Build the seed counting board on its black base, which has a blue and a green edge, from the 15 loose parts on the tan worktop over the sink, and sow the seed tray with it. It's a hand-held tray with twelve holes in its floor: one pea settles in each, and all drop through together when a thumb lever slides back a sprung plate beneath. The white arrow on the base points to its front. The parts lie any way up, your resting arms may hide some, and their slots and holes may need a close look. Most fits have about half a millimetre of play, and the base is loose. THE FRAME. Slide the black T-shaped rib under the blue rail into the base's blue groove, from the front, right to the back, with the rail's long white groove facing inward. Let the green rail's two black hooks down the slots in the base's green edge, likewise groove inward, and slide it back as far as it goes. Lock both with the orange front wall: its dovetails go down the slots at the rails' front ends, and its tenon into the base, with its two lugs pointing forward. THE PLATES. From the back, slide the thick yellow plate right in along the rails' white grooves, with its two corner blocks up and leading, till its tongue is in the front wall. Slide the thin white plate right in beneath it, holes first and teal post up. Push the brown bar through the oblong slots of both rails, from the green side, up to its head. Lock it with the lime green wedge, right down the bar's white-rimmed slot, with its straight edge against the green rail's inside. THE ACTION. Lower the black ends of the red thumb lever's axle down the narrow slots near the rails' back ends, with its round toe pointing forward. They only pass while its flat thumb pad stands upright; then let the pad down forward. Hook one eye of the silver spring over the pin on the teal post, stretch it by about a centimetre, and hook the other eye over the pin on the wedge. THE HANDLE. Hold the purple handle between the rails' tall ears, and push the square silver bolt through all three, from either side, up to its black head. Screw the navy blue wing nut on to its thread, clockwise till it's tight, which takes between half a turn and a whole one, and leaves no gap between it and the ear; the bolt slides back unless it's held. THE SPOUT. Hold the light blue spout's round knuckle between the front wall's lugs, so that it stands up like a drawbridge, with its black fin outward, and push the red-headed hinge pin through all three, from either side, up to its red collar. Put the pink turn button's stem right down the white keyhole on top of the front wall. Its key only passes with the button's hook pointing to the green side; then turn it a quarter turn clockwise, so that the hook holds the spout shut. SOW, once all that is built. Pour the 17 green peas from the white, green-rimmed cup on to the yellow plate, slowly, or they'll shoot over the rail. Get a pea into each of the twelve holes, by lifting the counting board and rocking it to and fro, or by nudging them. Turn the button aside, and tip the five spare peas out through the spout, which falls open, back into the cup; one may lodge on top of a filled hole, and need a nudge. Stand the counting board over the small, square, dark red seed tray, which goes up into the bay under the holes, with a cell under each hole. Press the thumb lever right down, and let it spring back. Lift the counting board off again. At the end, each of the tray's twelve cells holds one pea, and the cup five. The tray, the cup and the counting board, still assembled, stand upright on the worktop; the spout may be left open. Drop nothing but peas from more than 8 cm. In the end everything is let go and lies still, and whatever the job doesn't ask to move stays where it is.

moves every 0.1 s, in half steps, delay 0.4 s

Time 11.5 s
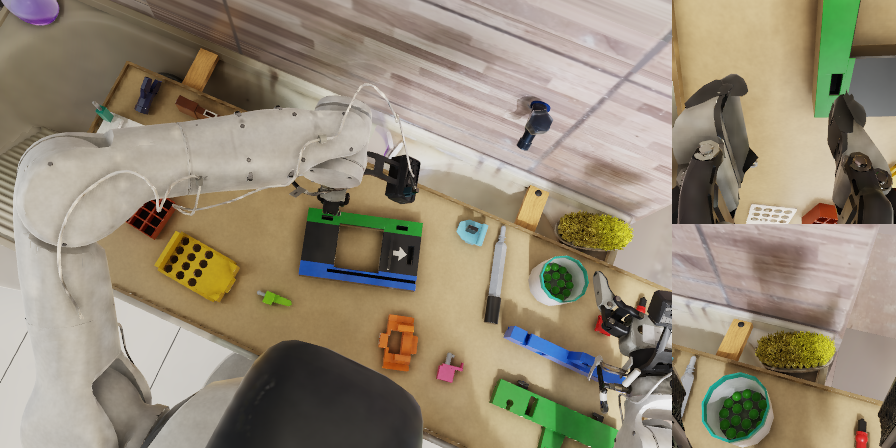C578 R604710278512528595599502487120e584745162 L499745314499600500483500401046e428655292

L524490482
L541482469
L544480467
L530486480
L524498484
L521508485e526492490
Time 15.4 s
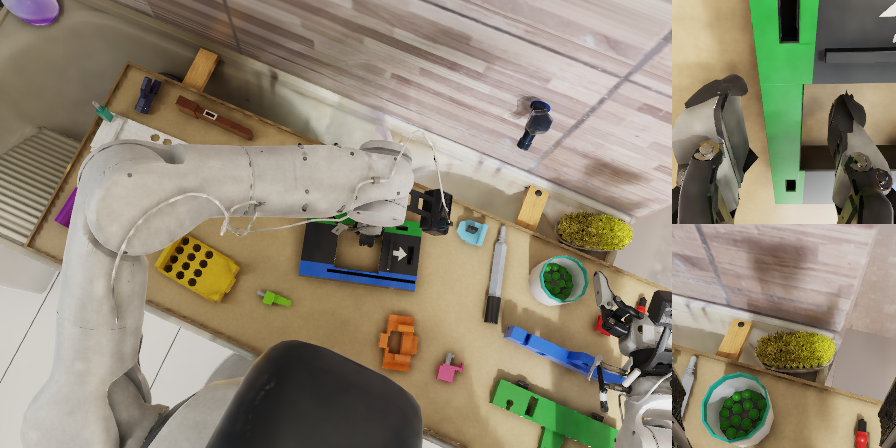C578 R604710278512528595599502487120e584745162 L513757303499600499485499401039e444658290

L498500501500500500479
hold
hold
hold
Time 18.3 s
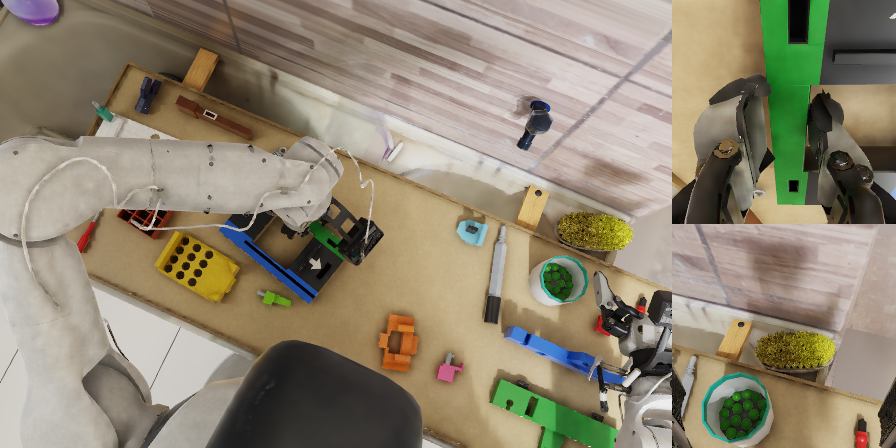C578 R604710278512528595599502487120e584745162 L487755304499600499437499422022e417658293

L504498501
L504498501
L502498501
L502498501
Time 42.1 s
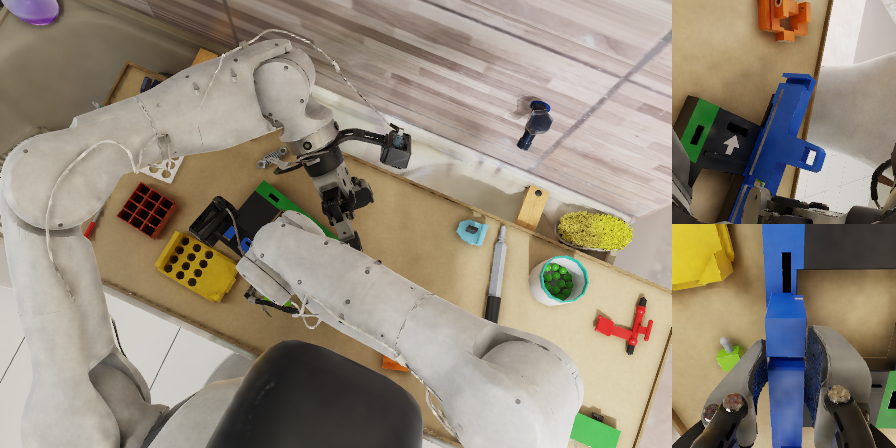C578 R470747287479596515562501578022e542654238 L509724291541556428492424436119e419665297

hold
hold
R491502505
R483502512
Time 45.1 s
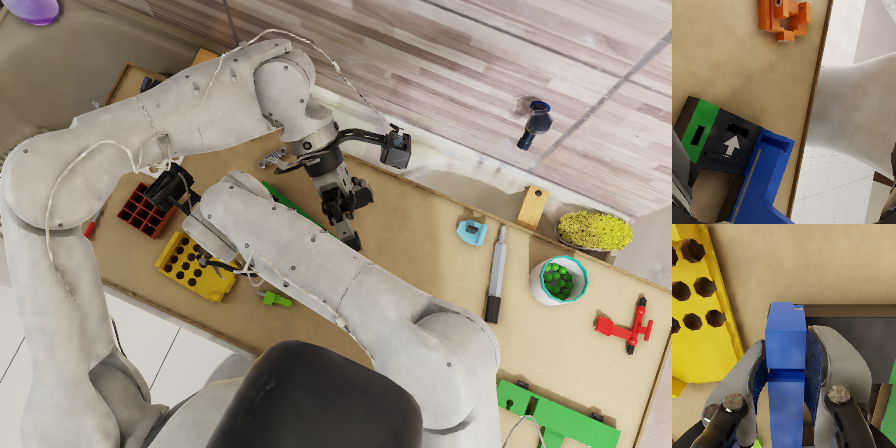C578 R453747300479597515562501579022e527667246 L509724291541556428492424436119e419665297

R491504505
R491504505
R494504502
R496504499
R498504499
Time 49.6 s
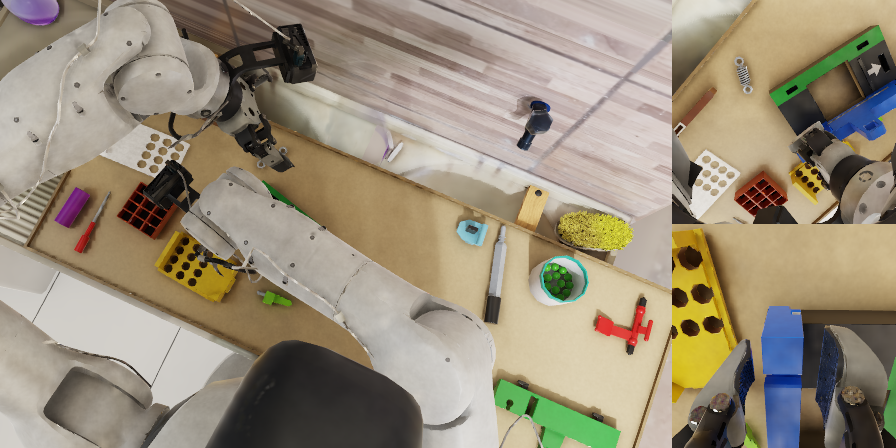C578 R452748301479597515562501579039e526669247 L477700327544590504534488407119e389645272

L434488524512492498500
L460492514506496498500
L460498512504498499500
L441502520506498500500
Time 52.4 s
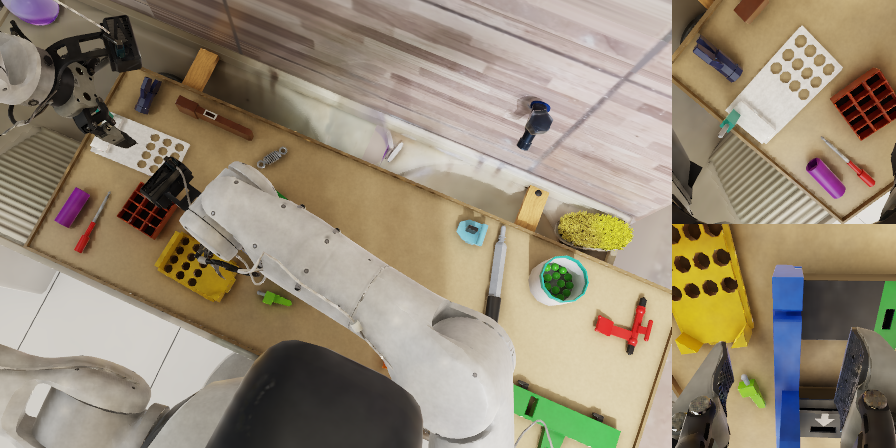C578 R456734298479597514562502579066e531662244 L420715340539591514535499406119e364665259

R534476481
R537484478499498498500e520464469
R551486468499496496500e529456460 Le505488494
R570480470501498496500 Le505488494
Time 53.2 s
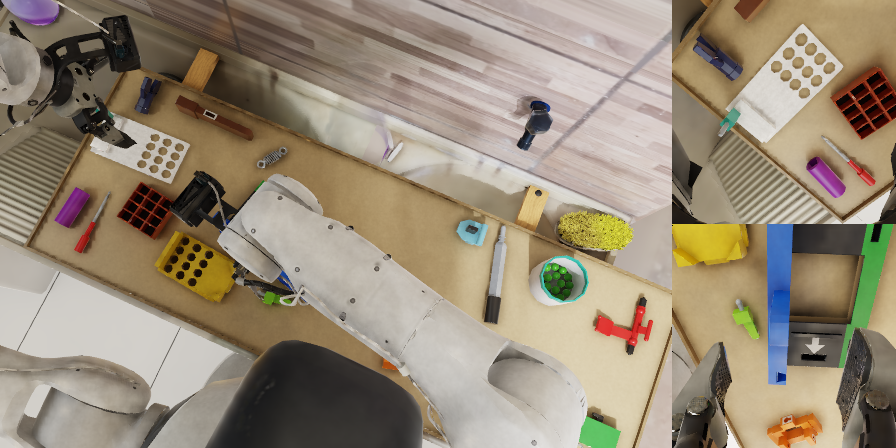C578 R472723288481597512559501581068e542648233 L420715340539591514535499406119e365662258

R544494480
R544498478499498498500
R555500466497496497500
R567498465
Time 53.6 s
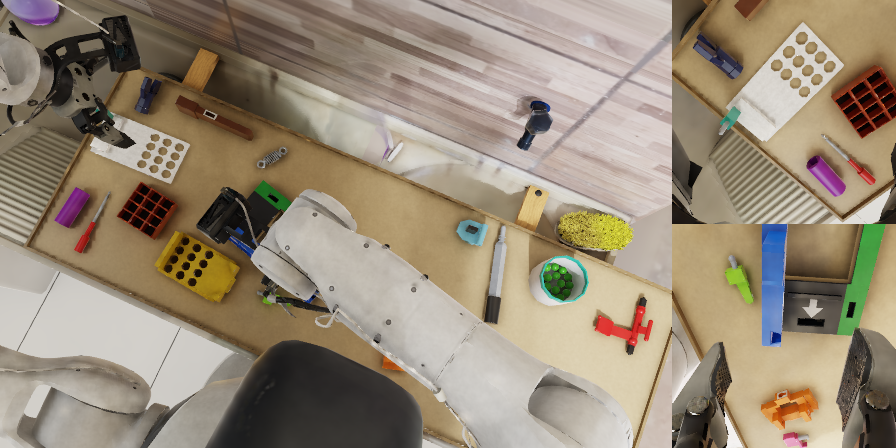C578 R482721283482598511557501582068e550643227 L420715340539591514535499406119e365662258

R541498477
R541500477499498498500e521488466
R555504468499494496500e531490459
R567502465
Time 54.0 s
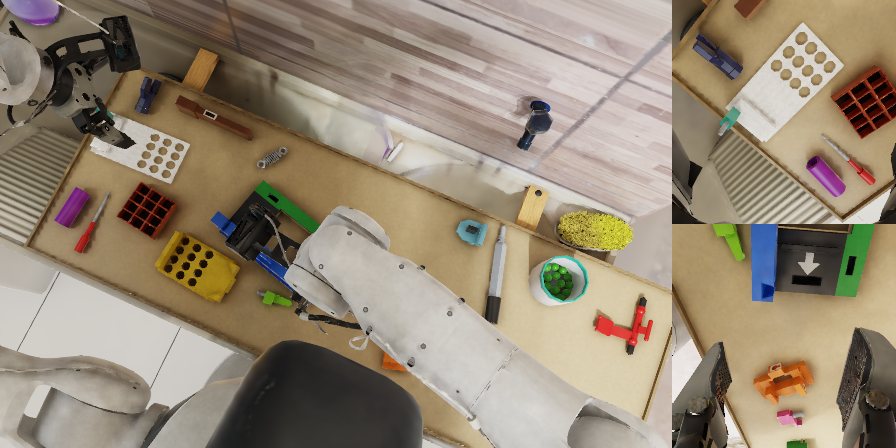C578 R492721277484598510556501583068e556641220 L420715340539591514535499406119e365662258

R541502477
R540504475498498499500
R555506466497496497500
R566506463499498496500
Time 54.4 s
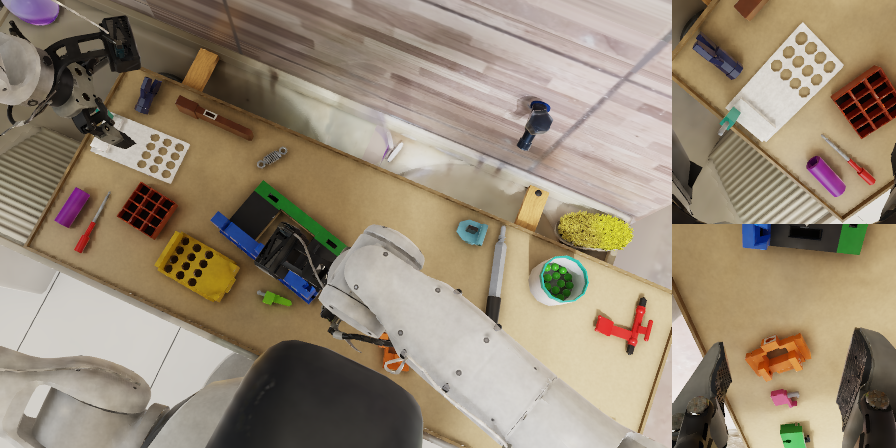C578 R502721272486599509554500584068e563639213 L420715340539591514535499406119e365662258

R540504475
R540504475498498499500
R553508467497496497500
R564510464
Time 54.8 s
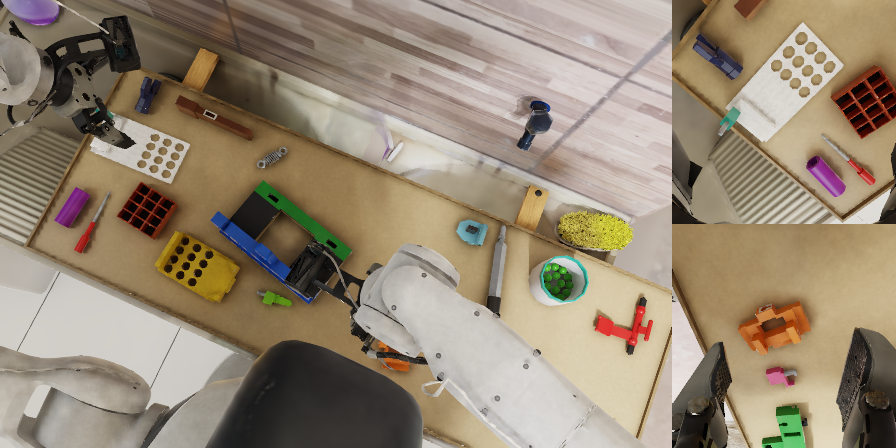C578 R512722266488599507552500585068e570640206 L420715340539591514535499406119e365662258

R539506476
R539506476499498498500
R553510467499496496500e523508453
R562512462498496499500e527512444
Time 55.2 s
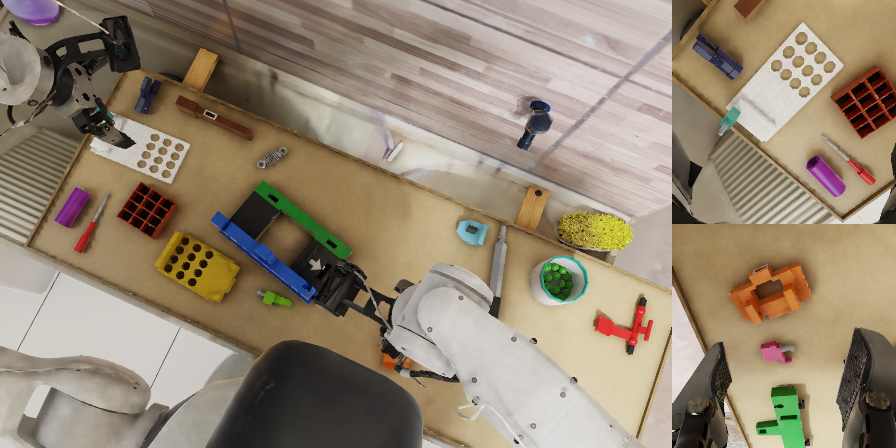C578 R522723260490599506551500586068e577642199 L420715340539591514535499406119e365662258

R539506476
R539506476499500498500
R553510469499498496500
R562514462498498499500
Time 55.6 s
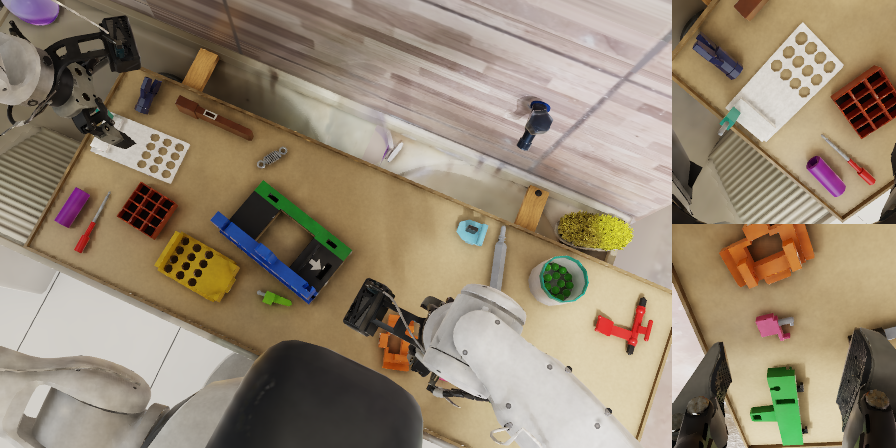C578 R532725254491599505549500587068e583644191 L420715340539591514535499406119e365662258

R537510476e507506460
R535510477498498501500e500502460
R553512467499496496500
R560516463
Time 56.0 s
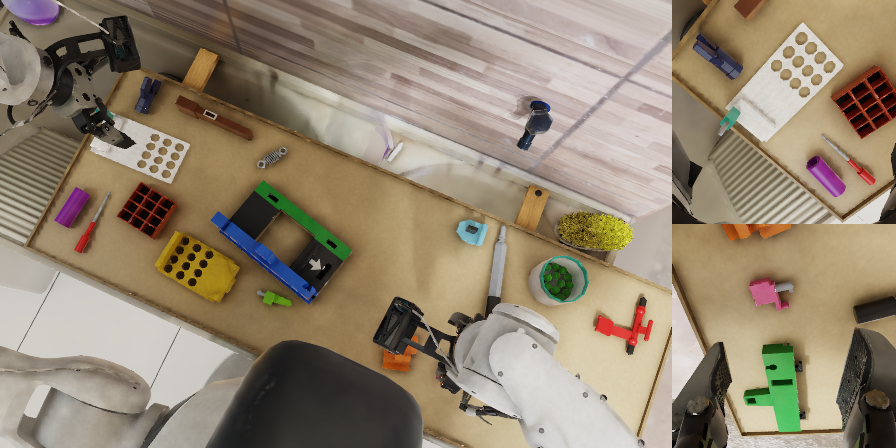C578 R542727249494600504547499588068e587648183 L420715340539591514535499406119e365662258

R534512475498500501500
R532512475498498501500e495504464
R549518468499496498500e495510451
R560520463499498496500
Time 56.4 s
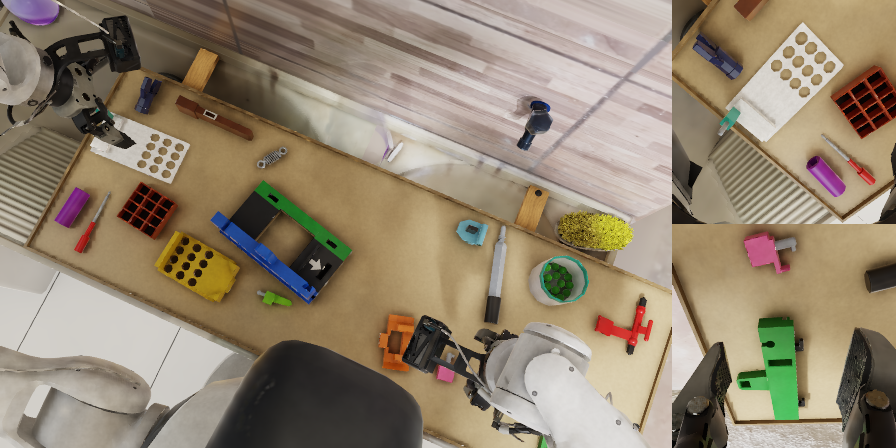C578 R552729243495600503545500589068e590652174 L420715340539591514535499406119e365662258

R533512477
R531514480
R547522471498498499500e497518457
R547526469498498499500e489510457
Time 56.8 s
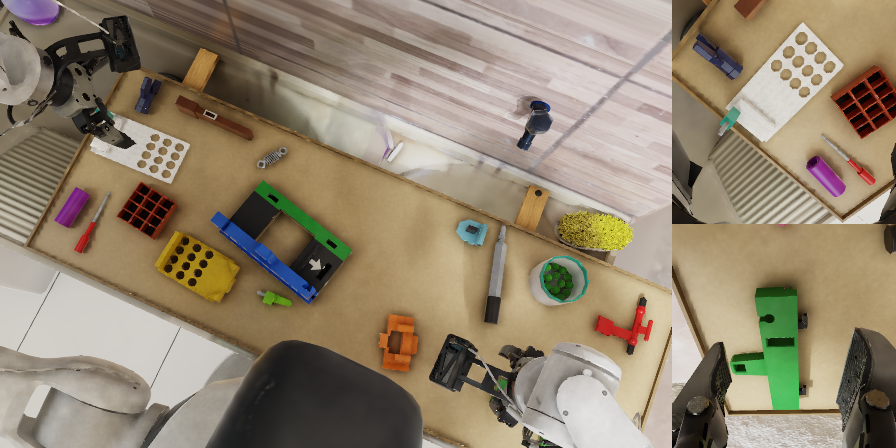C578 R562732237497600502543500590068e592656165 L420715340539591514535499406119e365662258

R534516475
R520520483
R519524486500498500500e493500483
R515524487e488488487
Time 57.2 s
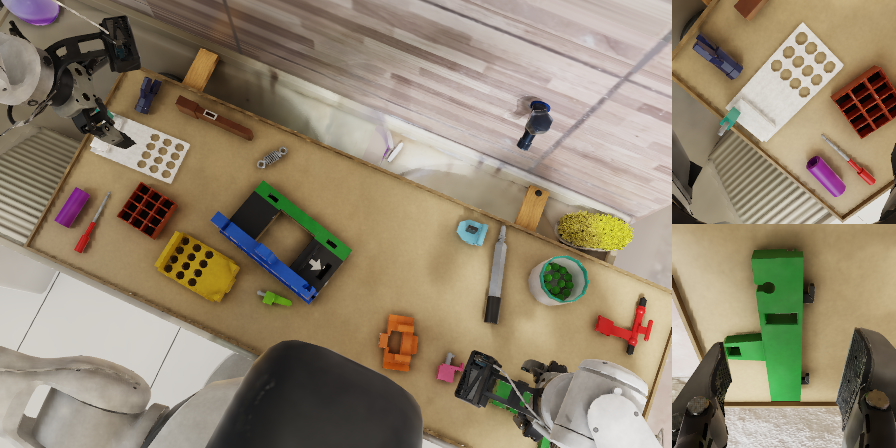C578 R571736232498600501542500591068e593662158 L420715340539591514535499406119e365662258

R517518486
R509516489
R506514492501498502500
R505512494e493490498
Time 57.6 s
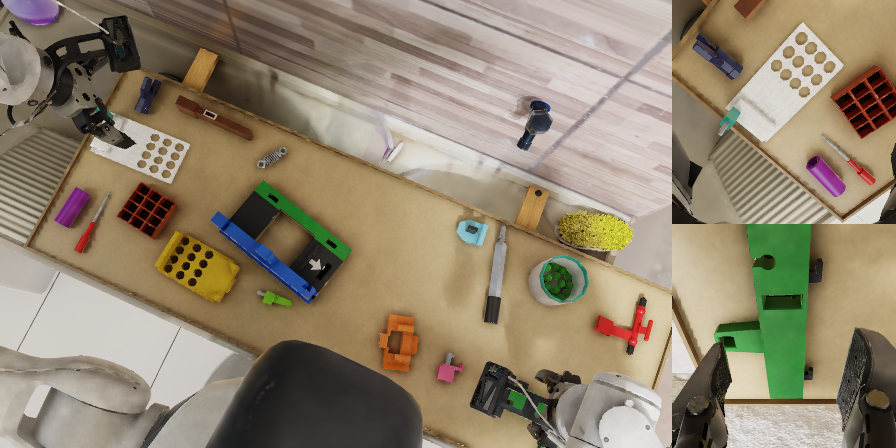C578 R577740229499600501542500591068e593664154 L420715340539591514535499406119e365662258

R503510495e490482501
R506508492
R504508493498498501500
R503508495
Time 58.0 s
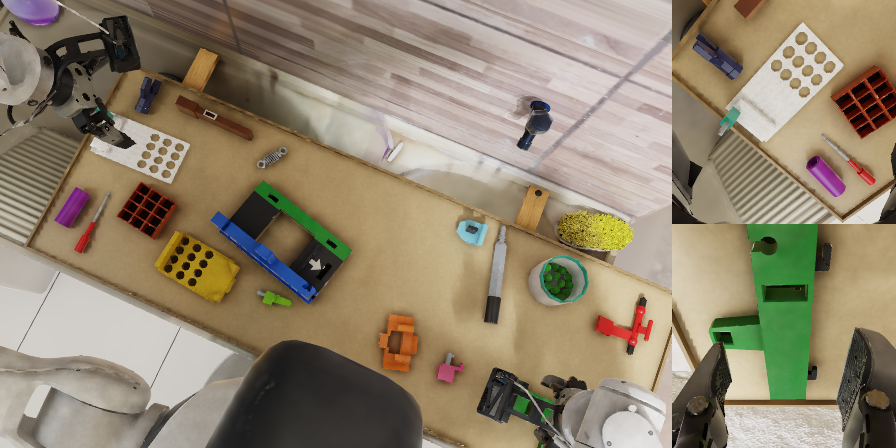C578 R579743228499600501541500591068e592665152 L420715340539591514535499406119e365662258

R501506498
R499504498
hold
hold
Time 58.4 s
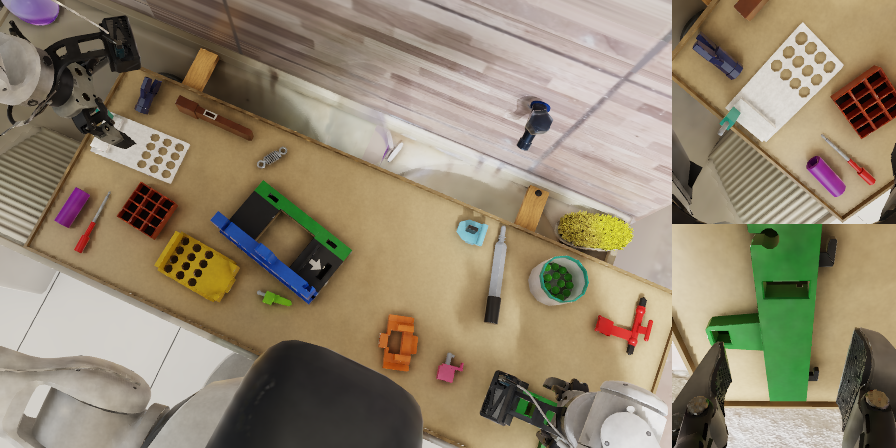C578 R581745226500600500541500591068e591663151 L420715340539591514535499406119e365662258

hold
hold
R496518501
R496532501
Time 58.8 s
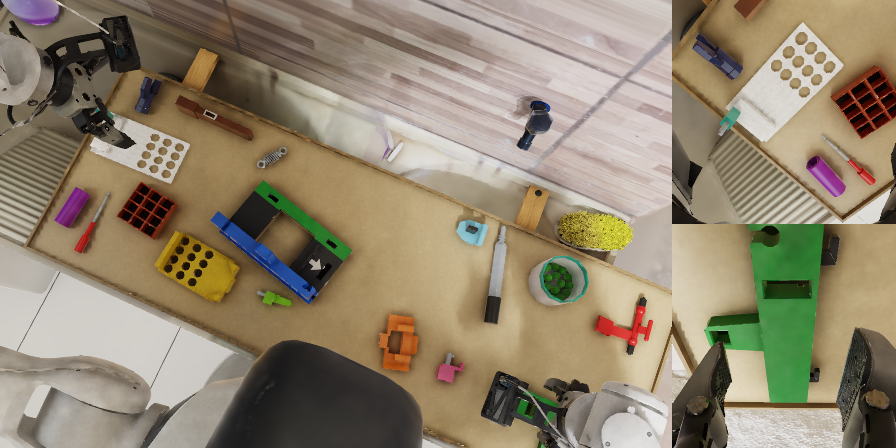C578 R581745226499600500540500591068e591664151 L420715340539591514535499406119e365662258

R493536498
R493528498
R495516497e502498506
R496514499e500494506
R499514498
R497516497
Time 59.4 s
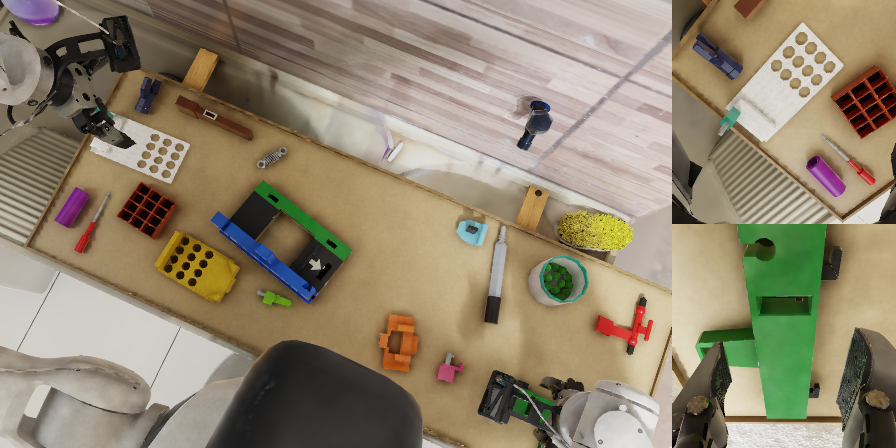C578 R581750227500600500540500592068e594667152 L420715340539591514535499406119e365662258

R498514499
R498514499
R498512499
R498512499
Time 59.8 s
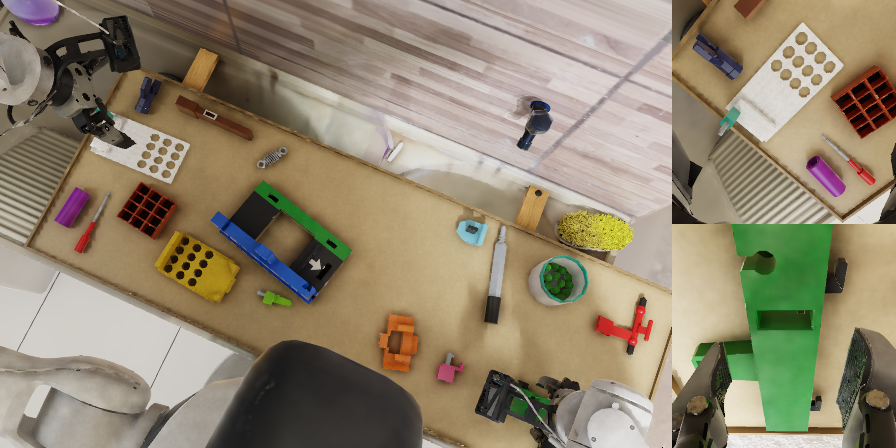C578 R581753227500600500540500592068e594668153 L420715340539591514535499406119e365662258

R498508499
R498504499
R498502499500500500460
R498502499500500500460
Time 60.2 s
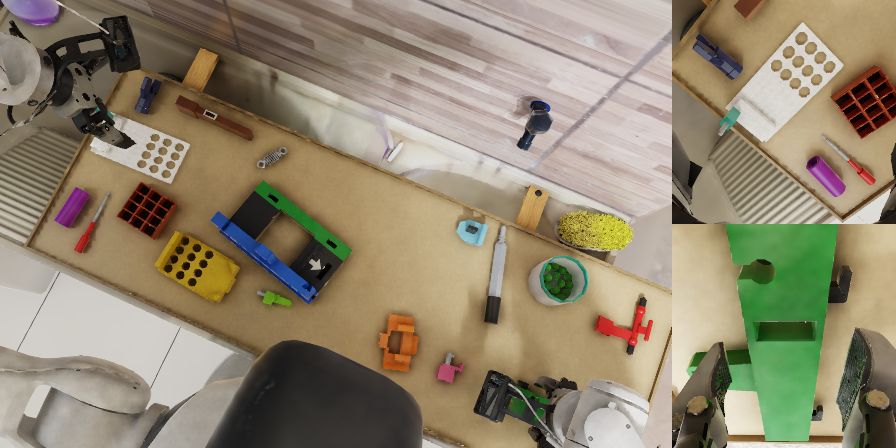C578 R581756227499600500540500592068e595670153 L420715340539591514535499406119e365662258

R498500499500500500460
R498500501500500500460
R498500501500500500460
R500500500500500500460
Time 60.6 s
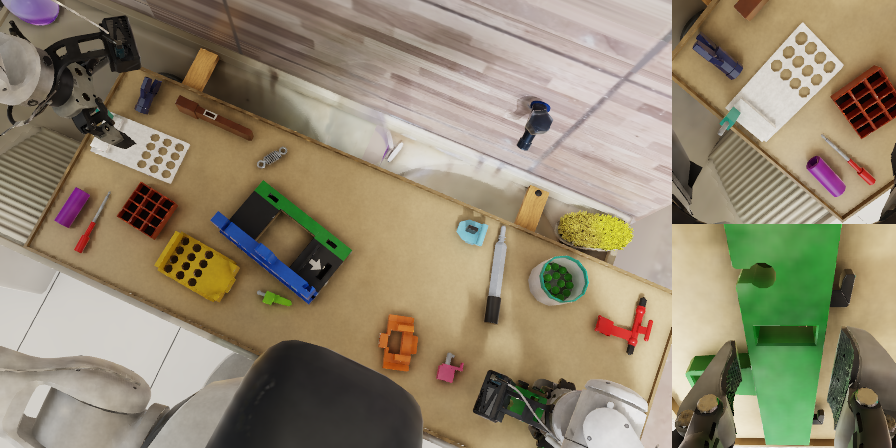C578 R581756226499600500540500592048e596670153 L420715340539591514535499406119e365662258

hold
hold
hold
hold
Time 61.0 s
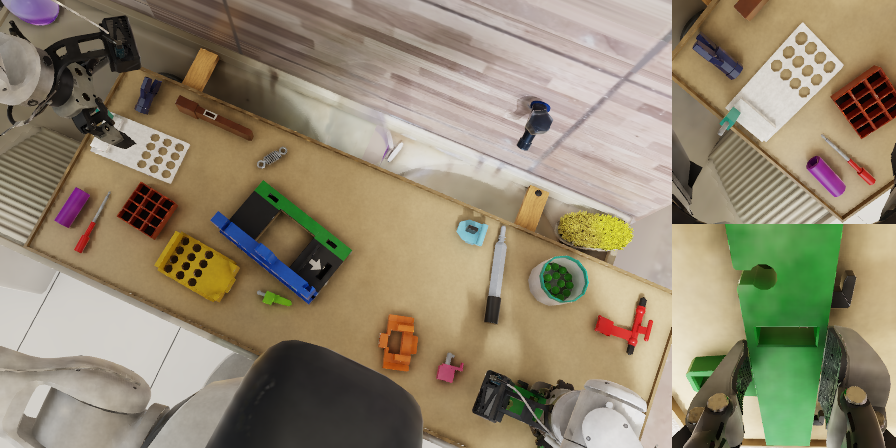C578 R580756226499600500540500592042e595670153 L420715340539591514535499406119e365662258

R500482500
R500464500
R493444504501502504490
R483434507500506508490
R481430508500506508490
R466444513501508516490
R451456517499512523490
R460472512498510520490e502498508
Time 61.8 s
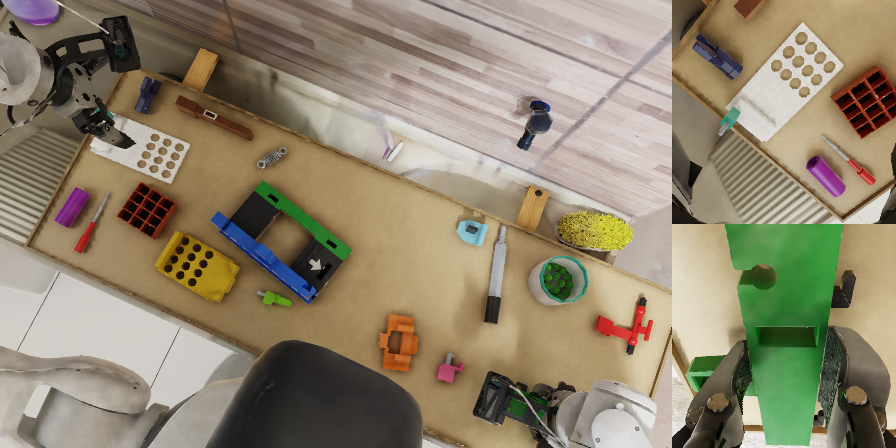C578 R578749226495600499541503591042e592665153 L420715340539591514535499406119e365662258

R459476515500510519490e512510507
R442476522500514527490
R461482516500510519490
R464484519500510519490e514514512
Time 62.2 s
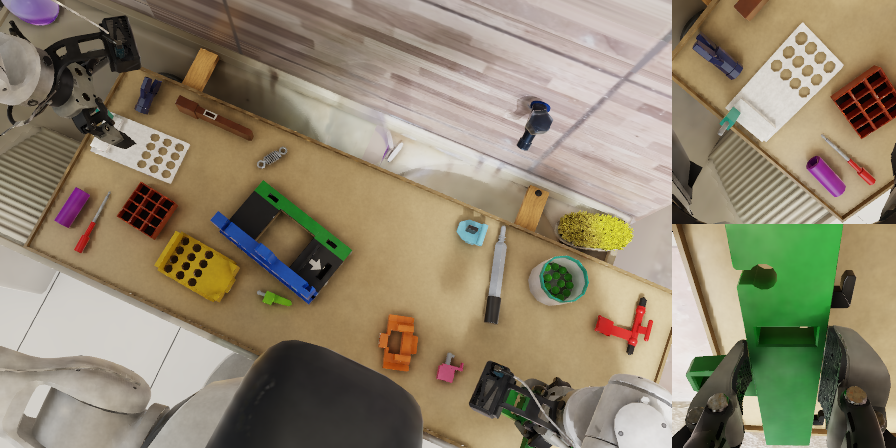C578 R569738228481598499547510588042e588657154 L420715340539591514535499406119e365662258

R448478527499516525490e521522514
R460484521500510519490
R463482524500510519490
R450476534498516528490
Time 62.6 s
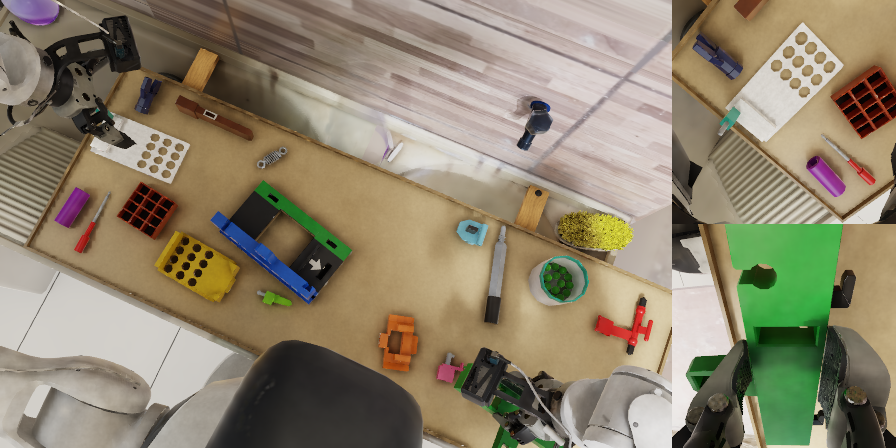C578 R559734231465594501551518584042e589657155 L420715340539591514535499406119e365662258

R465484523498512520490e519520513
R468486525499514517490e521526514
R452476540500518527490
R467482529500512519490
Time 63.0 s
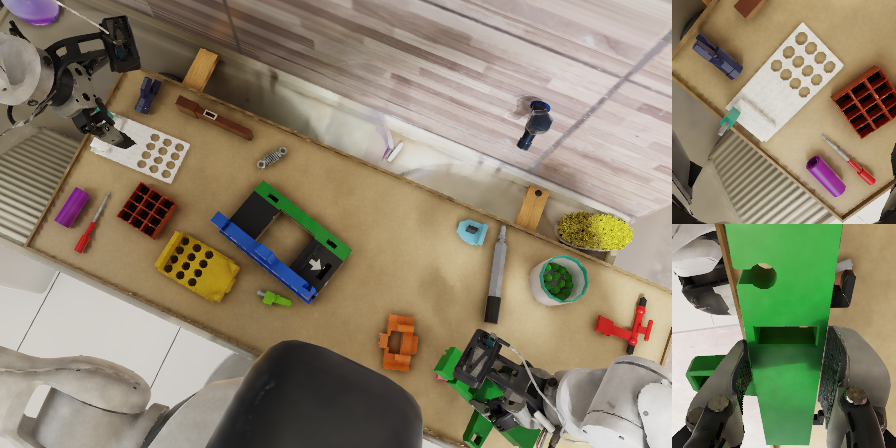C578 R549730236450586504555528578042e592660158 L420715340539591514535499406119e365662258

R471484530497512518490
R459476544497518524490
R474484531498514515490
R480488525498510513490e508506512 L525498486504508499460
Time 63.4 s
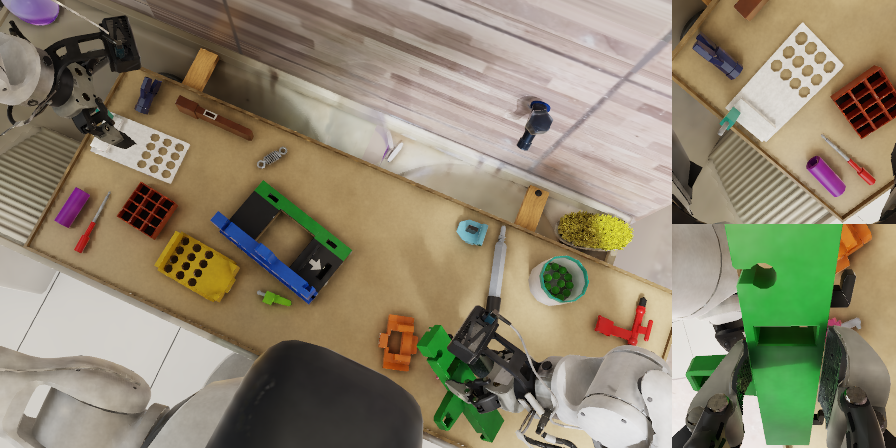C578 R541726242437577510558538572042e595662162 L420715340539591514535499406119e365662258

R475484533497514518490e508506519 L552494471506518498460
R473482540498516520490 L566492463507524496460
R474484539498516520490 L565492465507524496460
R479484540497516518490 L565492465507522496472
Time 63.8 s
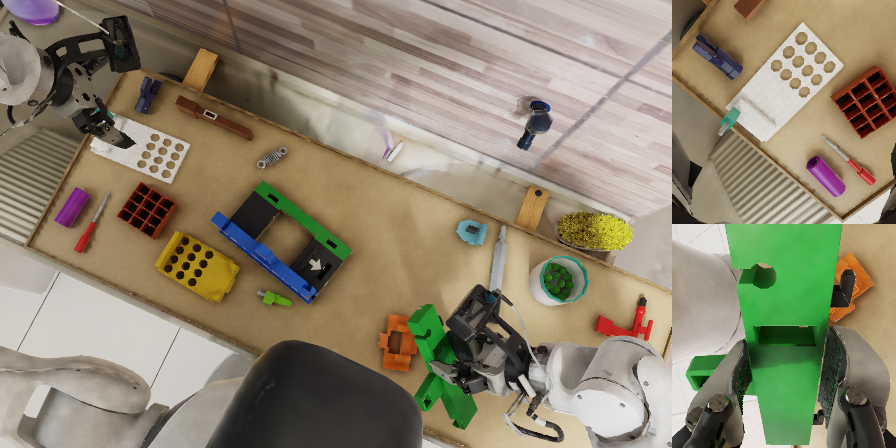C578 R534723249429569515560547565042e595661166 L420715340539591514534499406113e365662258

R479486542497516518490 L565492465508522498486
R489492524499510511490 L539496477504514499500e497518509
R491494524497510509490 L539498477504514499500e498520513
R486488538496516516490 L556496470505518496500
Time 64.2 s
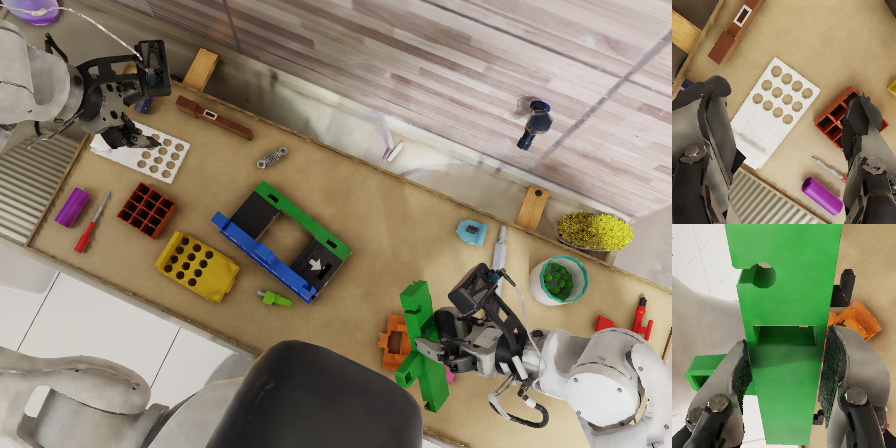C578 R528719257422558523559557557042e596662169 L433714333543589512520503402057e364663258

R484488545497518518490 L566494463507522496500
R491494524499510509490 L537498478504514499500
R493496525497510509490 L537498478504514499500
R491494538496514514490 L552496471506518498500e509498516
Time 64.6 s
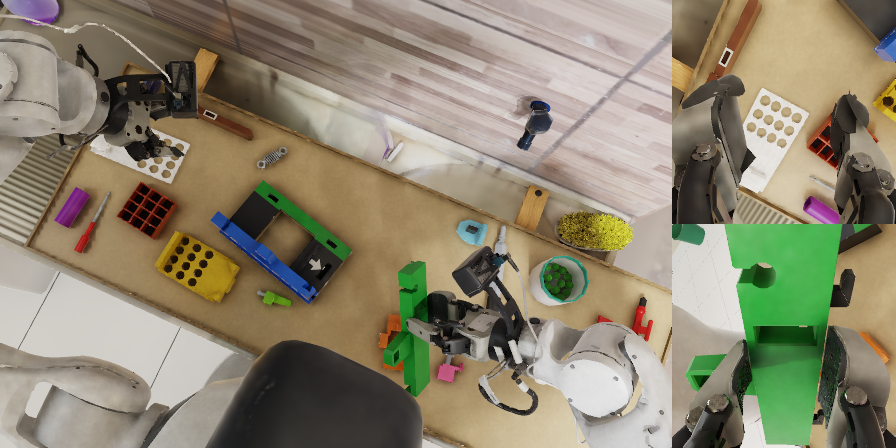C578 R525717263419551530558564550042e597661173 L443713327546588510508507401049e364664260

R491494545495518516490 L562496464506524498500e515494521
R493498525497510509490 L537500478503514497500
R495500525497510509490 L537500478504512499500
R495498539496516514490 L554498471506518498500
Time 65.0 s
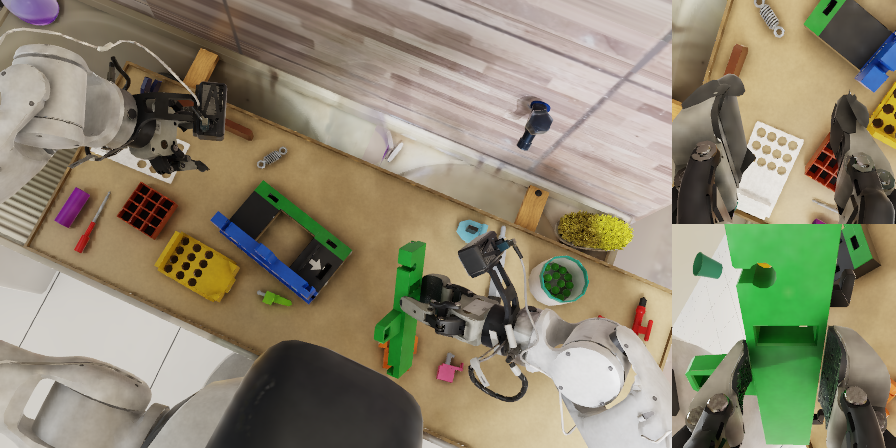C578 R523715270418543537556571543042e597661176 L453712322549587507496511401049e366663262

R495500545494518514490 L562498464506522498500
R496502526496510507490 L535500479502514499500
R498506526497510509490e505510517 L537500478504514499500
R499506538496516514490e507514523 L554498473506518498500e522492523
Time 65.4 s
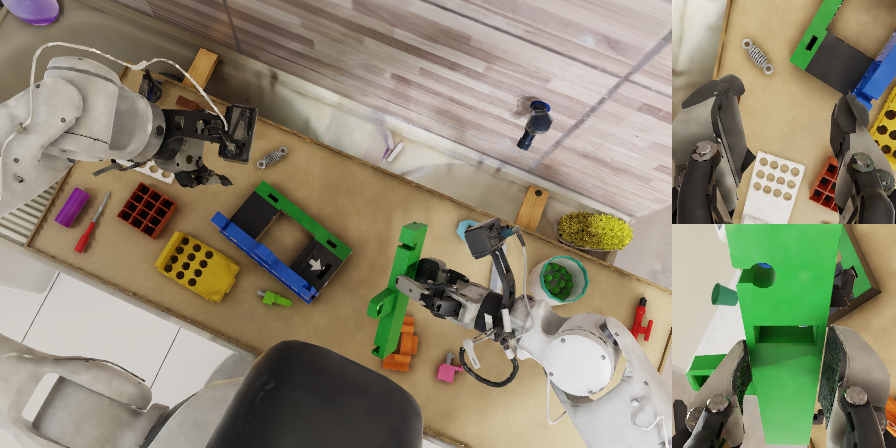C578 R522714277418537544553577535042e597661181 L463711316551586504484515402049e368661264

R500510542492520515490 L562498464506522498500e529488527
R499506525496510507490 L537500478504514499500
R499514523496510507490 L537502478504512499500
R501520537493516512490 L554500473506518498500
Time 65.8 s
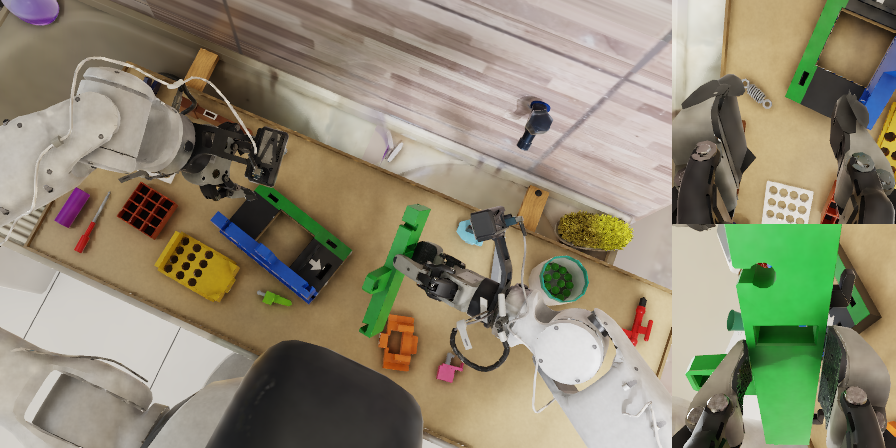C578 R521715284420531552550582527042e597662185 L473710311553585501472518406049e373657267

R502530539491518513490 L564500464506522498500
R501518523496510507490 L538502480504512499500
R499532517496508507490 L536502482504512499500
R503550524496510507490 L552502473505518496500
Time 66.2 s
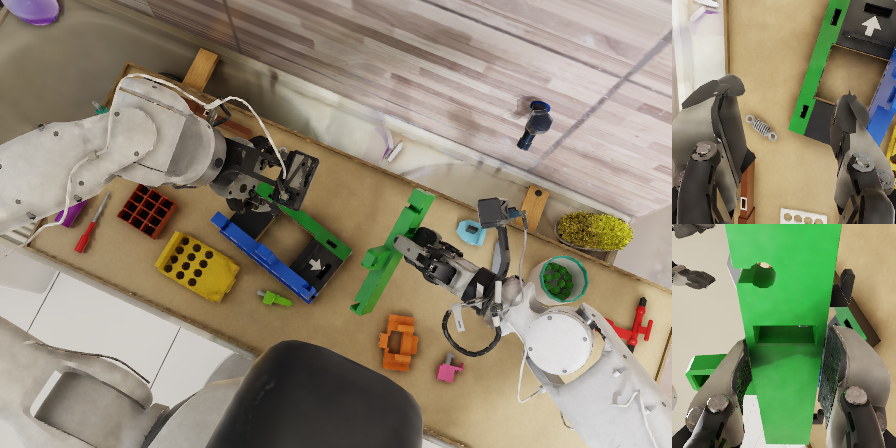C578 R521717291424527559545587518042e598663190 L483710306554584498462522410049e378654271

R502564520492510507490 L558502470506518498500e540492527
R500542515495506506490 L538502480504512499500
R499518504 L531506486504508499500
L532508488502508499500
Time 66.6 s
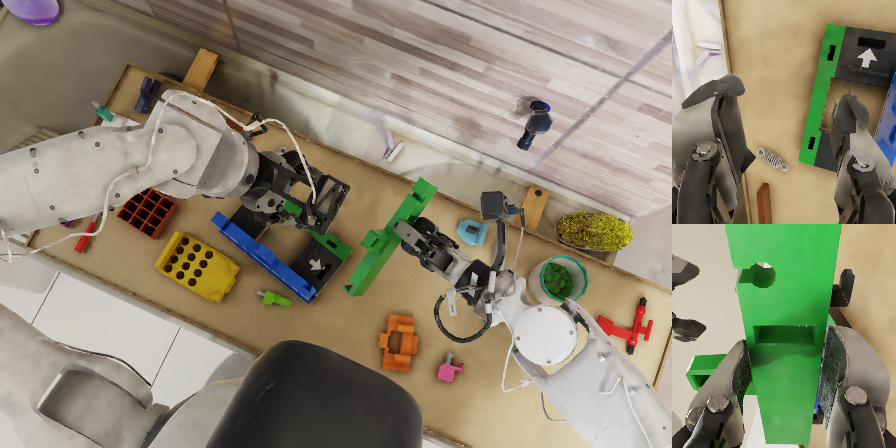C578 R522723296428525565541591511042e598665195 L493710300555583494452526416049e384651274

L529508487502508499500
L524506490501506498500
L519504492501504498500
L515504495502504499500
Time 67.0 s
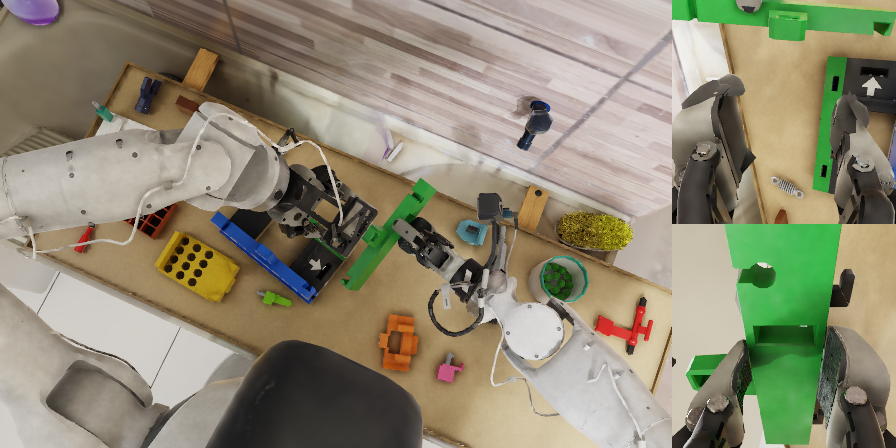C578 R522731298430525567538592506042e598669201 L501711296555583491445528422049e390650278

L513502496
L511502496
L510502497502502499500
L510502497
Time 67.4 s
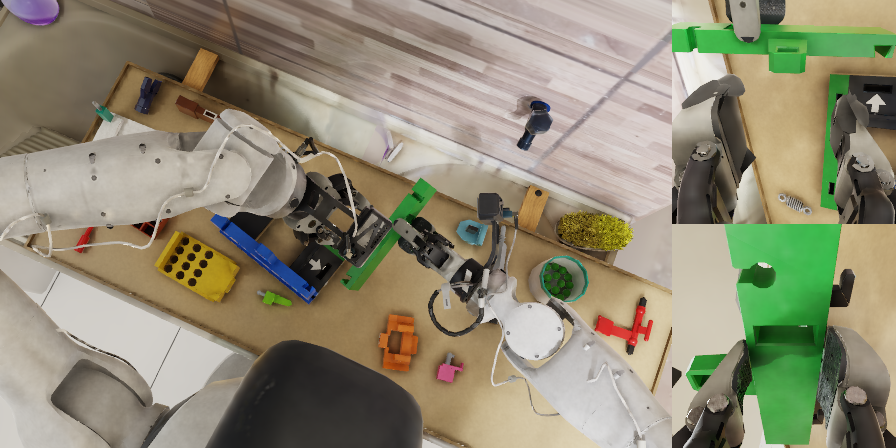C578 R522731298430524567538592506042e598669201 L506712293555583490442530424049e394649280

L510502499500502500500
L508500500
L504500501
hold
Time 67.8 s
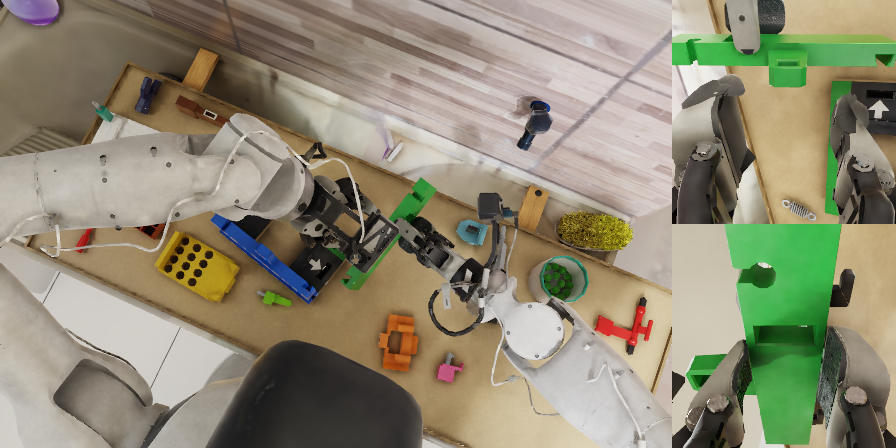C578 R522730298430524567538592507042e598669201 L508713292555583490440530426049e396648280

hold
hold
L510512499
L517526495501500498500
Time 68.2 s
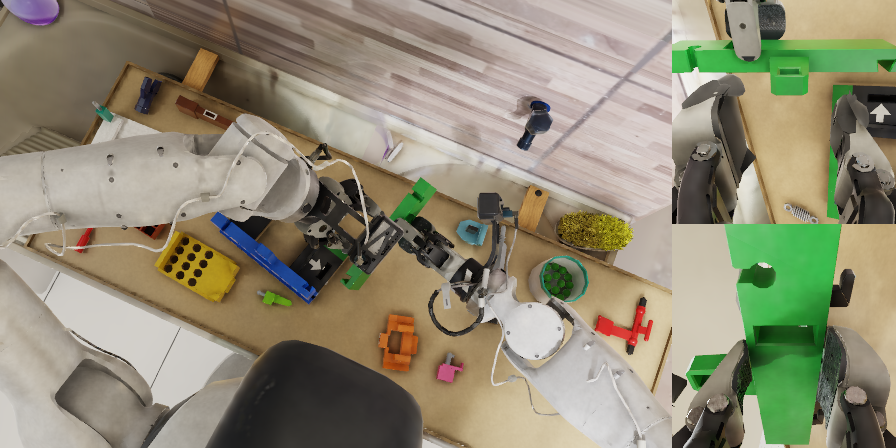C578 R522730299430524567538592507042e598669201 L509714292555583489440530426049e398648281

L517530493
L512524492
L507512496
L505512496
L508512498
L507512496
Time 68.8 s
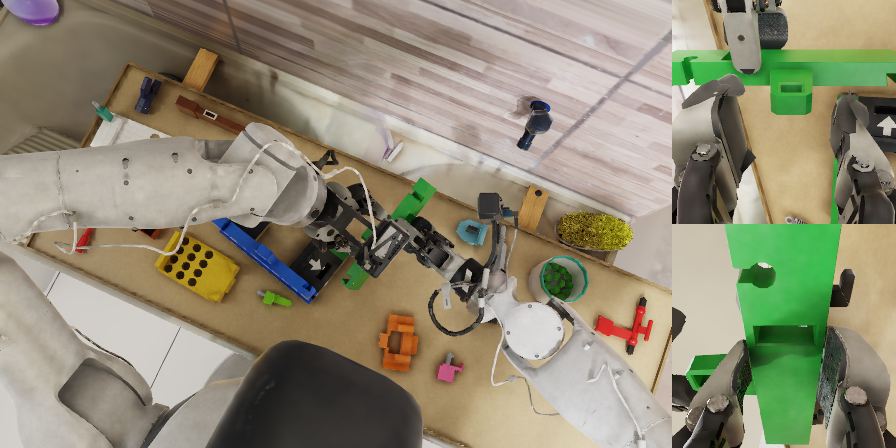C578 R522730299430524567538592507042e598669201 L512718292556582490440531426049e400649283

L505510496
L506510498
L504508499
L504506499
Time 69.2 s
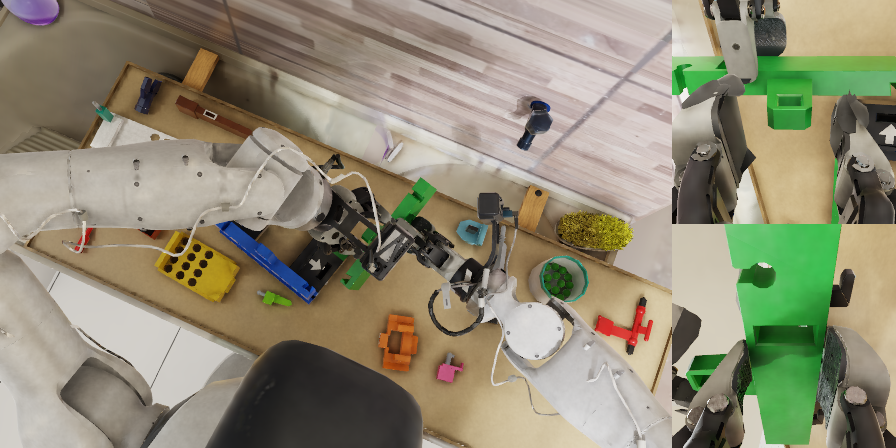C578 R522730299430524567538592507042e598669201 L513720291556582490440531426049e402649284

L506506498
L504506499
hold
L500500500500500500460
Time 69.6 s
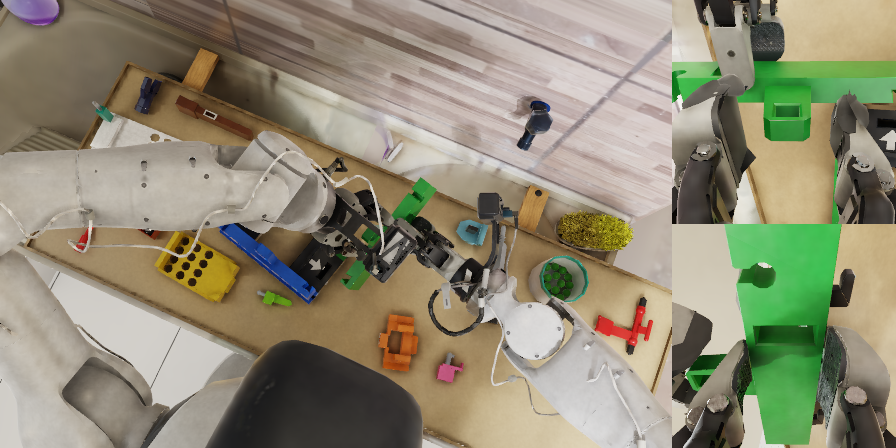C578 R522730299430524567538592507042e598669201 L514722291556582489440531426049e403649284

L500500500500500500460
L500500500500500500464
L500500500500502500472
L500500500500502500472
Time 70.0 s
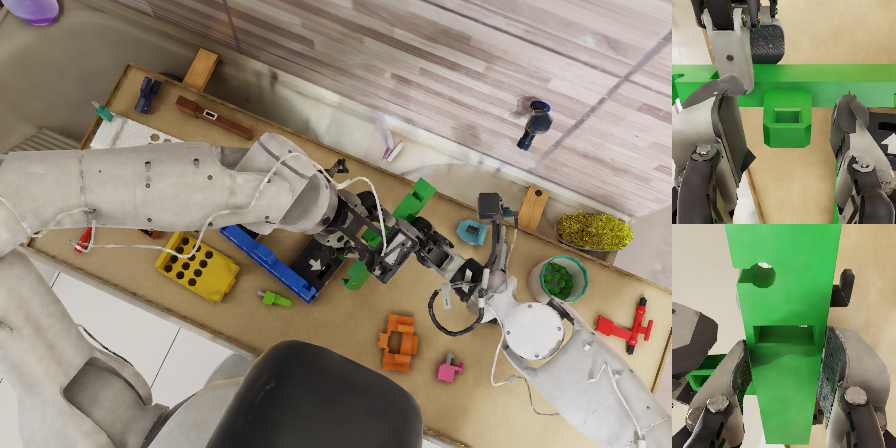C578 R522730299430524567538592507042e598669201 L515723291556582489440531426042e403650285

L500500500500500500472
hold
hold
hold
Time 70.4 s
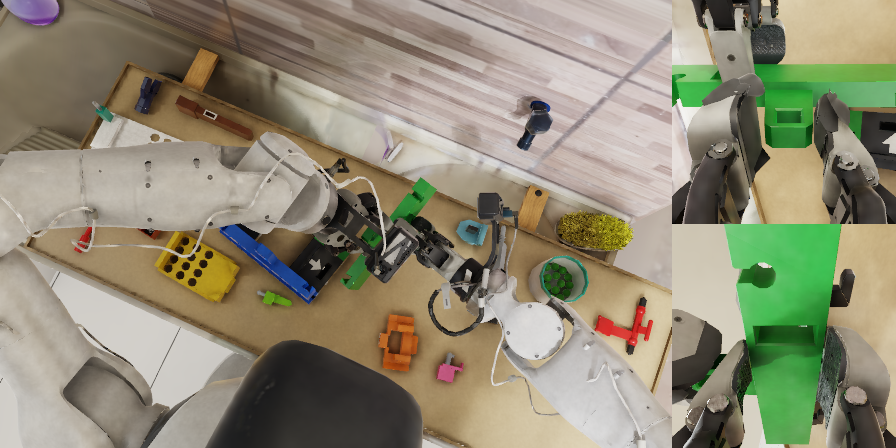C578 R522730299430524567538592507042e598669201 L515723291556582489440531427029e404650285

hold
R500500500500500500518
R500500500500500500518
R500500500500500500515
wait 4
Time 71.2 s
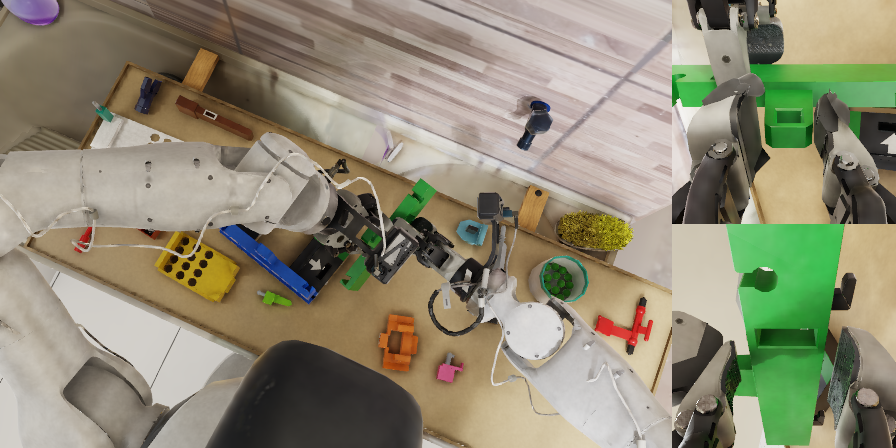C578 R522730299430524567538592507057e598669200 L515723290556582489440531427029e404650285

R521492481
R542484460
R534490473
R535490477499498490500
R548490466497492478500
R558480470500494479500
